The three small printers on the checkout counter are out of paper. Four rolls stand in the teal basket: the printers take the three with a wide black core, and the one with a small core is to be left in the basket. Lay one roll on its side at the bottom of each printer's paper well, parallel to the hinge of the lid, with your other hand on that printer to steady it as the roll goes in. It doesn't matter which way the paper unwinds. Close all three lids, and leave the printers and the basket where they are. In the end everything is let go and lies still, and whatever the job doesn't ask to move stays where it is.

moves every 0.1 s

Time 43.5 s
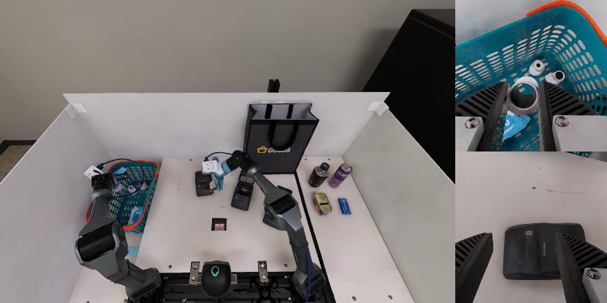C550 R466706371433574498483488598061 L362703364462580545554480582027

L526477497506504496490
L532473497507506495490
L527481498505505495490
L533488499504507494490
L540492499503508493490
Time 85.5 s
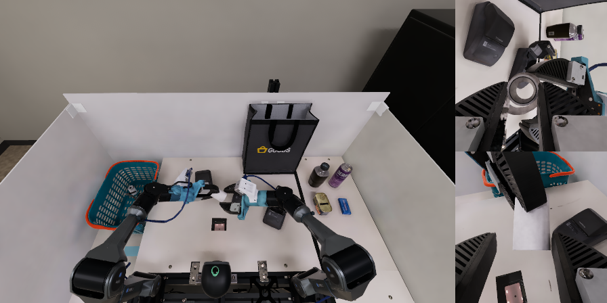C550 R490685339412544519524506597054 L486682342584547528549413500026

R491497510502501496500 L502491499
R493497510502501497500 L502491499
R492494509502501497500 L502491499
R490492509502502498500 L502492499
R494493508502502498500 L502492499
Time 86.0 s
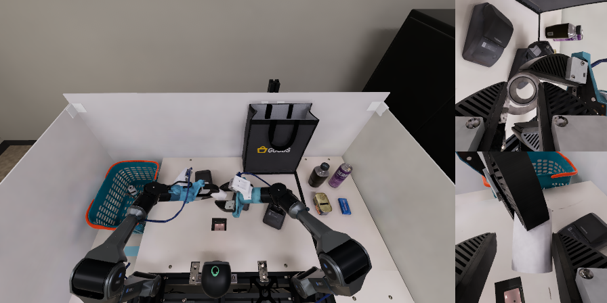C550 R486683340413546518523506597054 L486682342584546529549413499026

R498496508502502499500 L502494499
R501498508503502499500 L502495499
R501498507503502499500 L502495499
R502497507503502499460 L502495499
R502497507503502499460 L502495499
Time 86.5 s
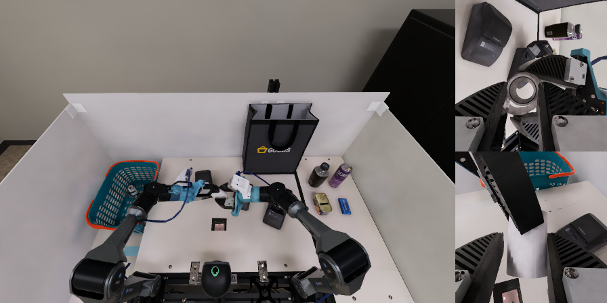C550 R486683342414547520525505597033 L486681342584546528548413499026

R501498505502501499461 L501496500
R499498500501500499475 L501497501
R499497500501500499475 L501497501
R499498500501500499475 L501497501
R499498500 L501497501
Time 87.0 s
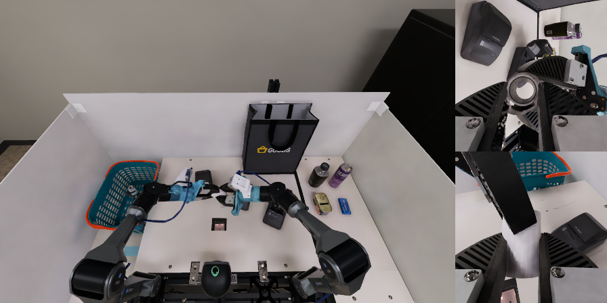C550 R486683342414547520525504597026 L487681341584546528548413499026

R499497500 L501497501
R499498500 L501497501
R499498500 L501497501
R499498500 L501497501
R499498499 L501498501
R499498499 L501498501
R499498499 L501498501
R499498499 L501498501
R499498499 L500498501
R499498499 L501498500
R499498499 L500498500
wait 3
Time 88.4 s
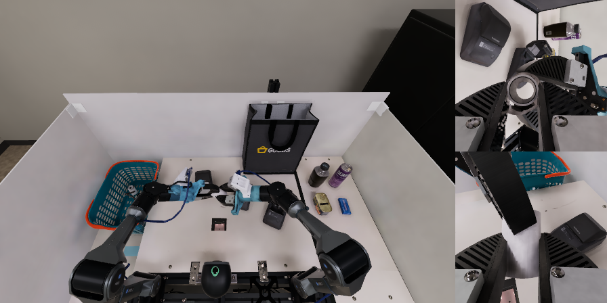C550 R486683343415547521526504597026 L487681342584546529548413498026

hold
L501499500500500499528
L501499500500500499528
L500500500499500499522
R502500503 L498504500498500501505
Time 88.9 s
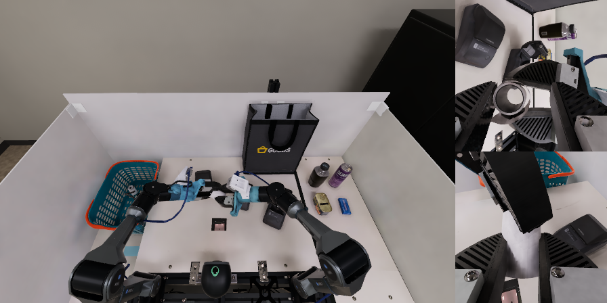C550 R485683341414548519524504597026 L487679342585544529547412496051

R503500504 L497506500
R502500504 L497507500
R502500504 L497507500
R517503503502502498490 L497507499
R532506503504504495490 L497507499
R542510501505505493490 L497508499497499501500
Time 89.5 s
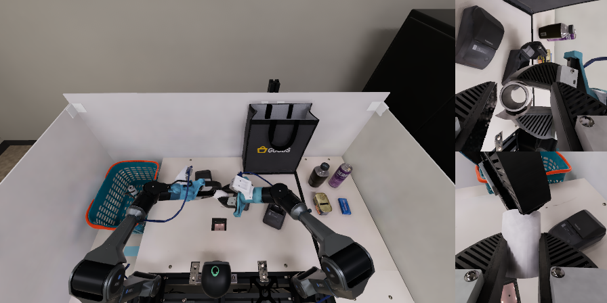C550 R490684341416550522526501597026 L488678342585544529547412495052

R546511501506506492490 L510516494498503504500
R547511501506507492490 L522523490499506508500
R547510501506507492490 L530529488499507510500
R547510501506507491490 L530534490500507512500
R547511501506508491490 L530535492501507512500
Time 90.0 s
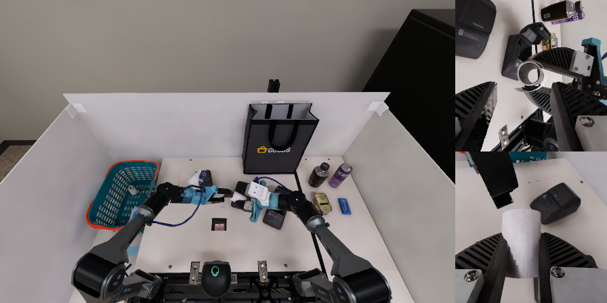C550 R508687340424557533533490594026 L499683336585549521552416487052

R547511500506508491490 L529535493502507512500
R547511500505509491490 L529534493503506512500
R547511500505509491490 L529534492504506512500
R547511500505510491490 L529533492504506512500
R547512499504510490490 L529533494505505511460
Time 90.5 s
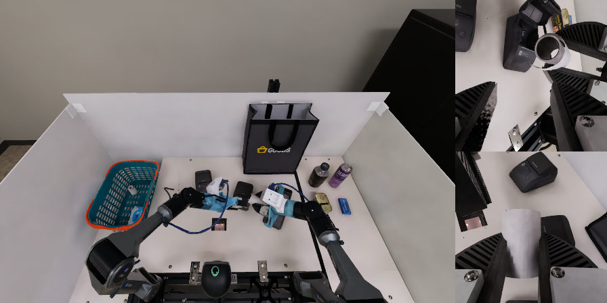C550 R526690338436563545542479588026 L514692329580558514560424474045

R547512499504511490490 L530534496505505510460
R546512499503511490490 L529533498505505510461
R546512499502511490490 L526531502504504508480
R547513500501511489490 L522529505504502507500
R546513499500511489490 L520527508504501507500
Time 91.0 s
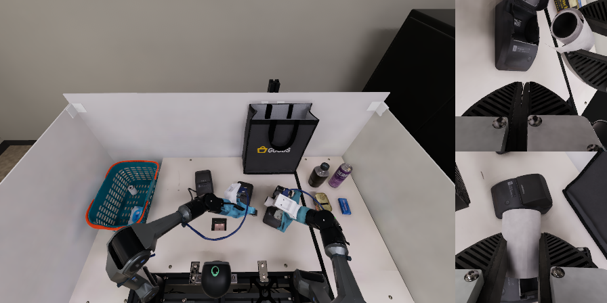C550 R545695337453569555550469581026 L528701327577563511563431464000

R540519503496508490490 L521527510504501506500
R531522505493504492490 L520527512503501506500
R524522506492502494490 L518526512502501505500
R517515506495501496490 L509521510501500504500
R511513507495500497490 L506519509501500504500
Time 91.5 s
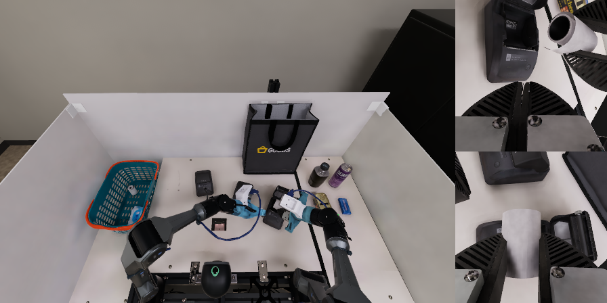C550 R554702338461578550550472582026 L537708328575565511564434460000

R506511508495498498490 L505518509502500504500
R505511509495498498490 L506517509502500504500
R504510508496498498490 L504517508502499504500
R502509507496498498490 L503517508501499503500
R502509506497498499490 L502516508501499503500
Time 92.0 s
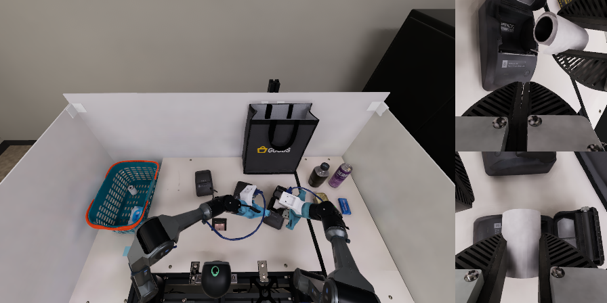C550 R555706340461582543546477586026 L541710329574566511564435458000

R503509507497499499490 L502516508501499503500
R503508507497499499490 L502515507501499503500
R503506506 L501513506501499503500
R504503505 L498512506501499503500
R504502504 L496511506500499503500
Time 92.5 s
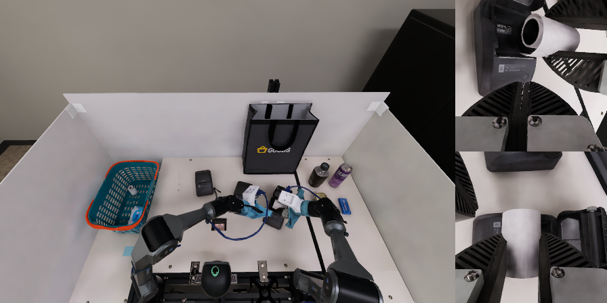C550 R555709341461583539544480587026 L544712330574566511563435457000

R504501503 L494511506500498503500
R504500503 L494512506500498503500
R504500503 L493512505500498503500
R503501503 L493512505500499503500
R503500503 L494512505500499503500
R504500503 L493512505500499503500
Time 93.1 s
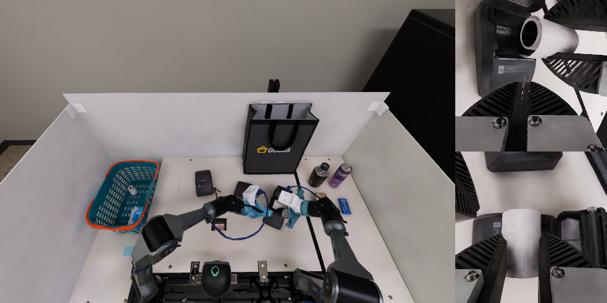C550 R555709341461583539544480588026 L544711330575566511563435457000

R504500503 L493512505500499503500
R504500504 L493512505500499503500
R504500504 L494512505500498503500
R504500503 L493512505500498503500
R504501503 L493512505500498503500
R504501503 L493512505500498503500
R504501503 L493512504499498503500
R504501503 L493513504499498503500
R504501503 L493513504499498503500
R503501502 L493512504499499503500
R502500502 L493512504499499503500
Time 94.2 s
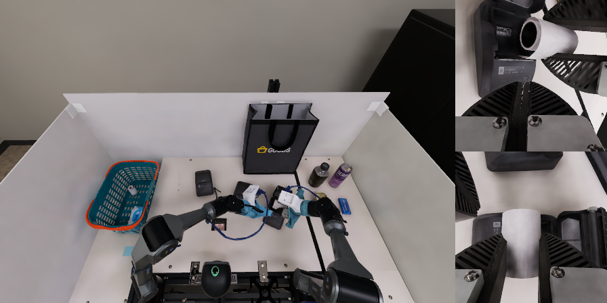C550 R555709341461583539543480588026 L544711330575566512563436457000

L493512504500499503500
L493513504499499503500
L494512504499498503500
L493512504499498503500
L493512504499498503500
L493512504500499503500
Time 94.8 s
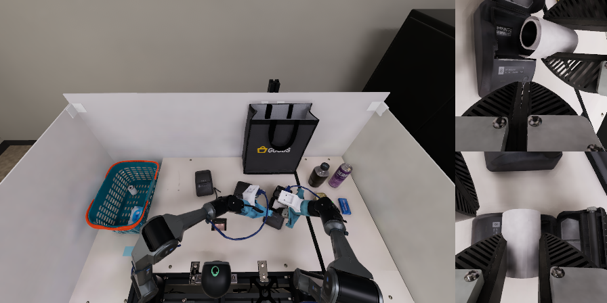C550 R555709341461583539544480588026 L544711330575566512563436457000

R502504502498500497490 L499522505499499503500
R504508504497499495490 L504532506499499503500
R505511506496499493490 L508538507500498503500
R505512506496499492490 L509538507500498503500
R505513506497499492490 L504533507
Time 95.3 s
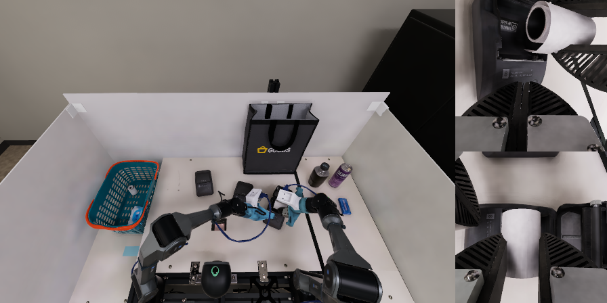C550 R557713343466588534540481589026 L548721331574567511564436457000

R505513506497500492490 L498528506
R505512506498499492490 L492525505
R505512507498499492490 L487526503
R503512507499500494490 L486524502500499503500
R501512506500500497490 L488519503499498503500
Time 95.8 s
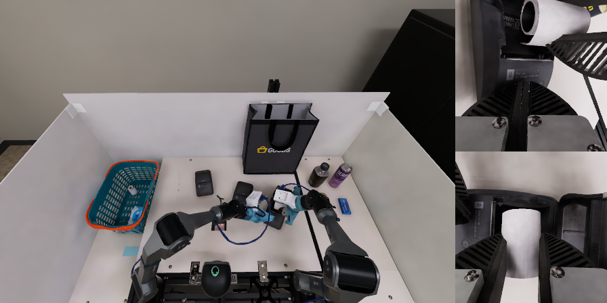C550 R559718345475592530537481591026 L548724330575565512562435456000

R499511506 L488519503499498504500
R497510504 L488519504499498505500
R496508502 L488518504499498505500
R494506501 L488518504499498505500
R493505502 L487519505499498505500
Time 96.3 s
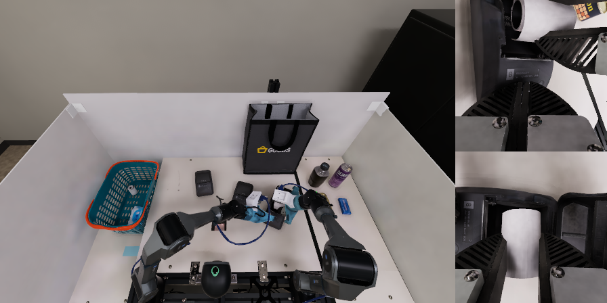C550 R559721347476592530536481591026 L548724330576564512562435457000

R493502503502501503490 L487519505499498505500
R493501503503501506490 L488519505499498505500
R494501502504501510490 L488518504499498505500
R496502501505501513490 L488518504499498505500
R498502500505502512490 L488518505499498505500
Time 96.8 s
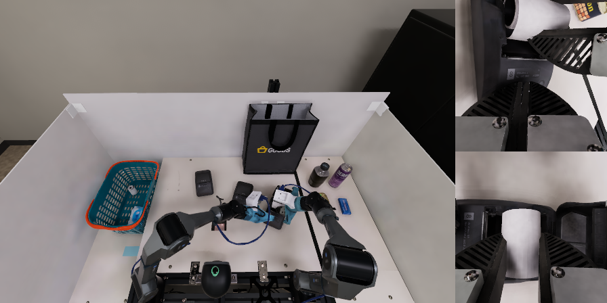C550 R557721348466588534538480590026 L548724330576564512562435457000

R500502500504502511490 L488518505499499505500
R500501499502501507490 L488518505499499504500
R499501499501501504490 L488518504499499504500
L489518503499499505500
L489518503499498504500
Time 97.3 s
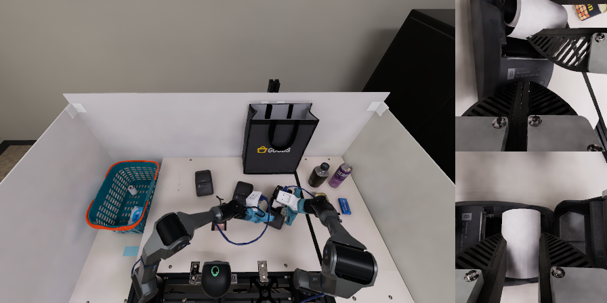C550 R557721348461584537540479589026 L548724330576564512562435456000

L489518504498498504500
L488518504499498505500
L488518504499498505500
L489518504499498505500
L488518505499499505500
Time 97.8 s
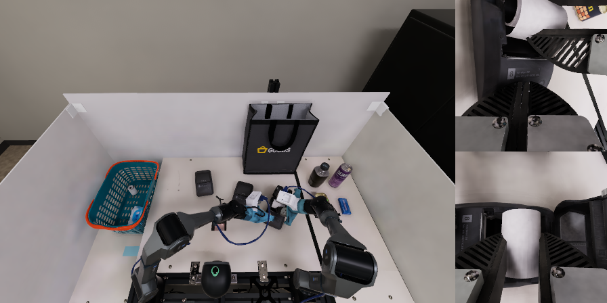C550 R557721348461584538542480589026 L548724330576564512562435457000

L488518505499499505500
L488518504499499504500
L489518504499499504500
L489518504499499504500
L489518504498498504500
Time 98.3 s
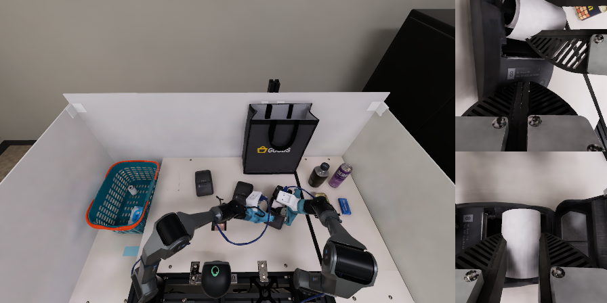C550 R557721348461584537542480589026 L548724330576564512562435456000

L489518504498498505500
R500499500500500500514 L489518504498498505500
R500499500500500500507 L489518504498498504500
R500499500500500500505 L489518504499499504500
L489518504499499504500
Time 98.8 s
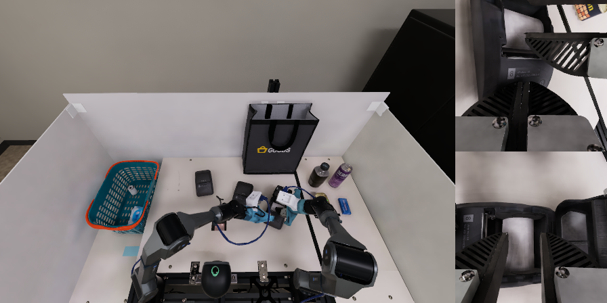C550 R557721348461584538542480589030 L548724330576564512562435456000

L489518504499498504500
L489518503498498504500
L489518504498498504500
L489518504498498505500
L489518504498498505500
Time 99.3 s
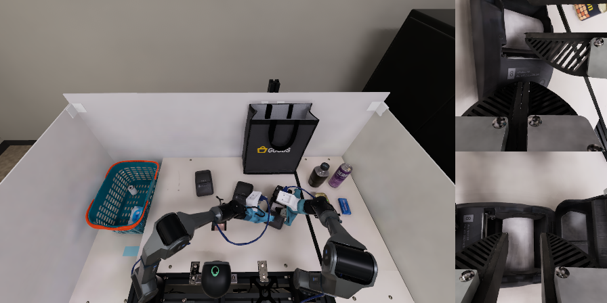C550 R557721348461584538542480589031 L548724330576564512562435456000

L489518504499498505500
L489518504499499504500
L489518504499499504500
L489518504499499504500
L489518504499498504500
